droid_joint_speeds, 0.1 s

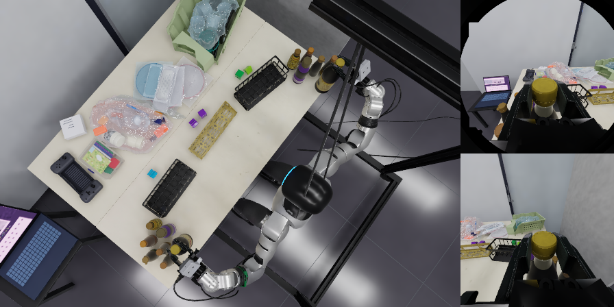R joints 24 -58 -86 9 47 41 55, 179 -459 293, 100 -9 0, -9 -100 0, 33. L joints 13 54 75 -8 -47 44 -48, 230 401 266, 100 -4 0, -4 -100 1, 32. Camera 157 174 1410, 10 -12 -99, -78 -62 0

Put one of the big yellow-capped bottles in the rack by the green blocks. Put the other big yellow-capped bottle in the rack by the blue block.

[-0.21, -0.05, 0.08, -0.49, 0.25, 0.38, -0.41, 1.00, -0.22, 0.19, -0.09, -0.29, -0.28, 0.42, 0.38, 1.00]
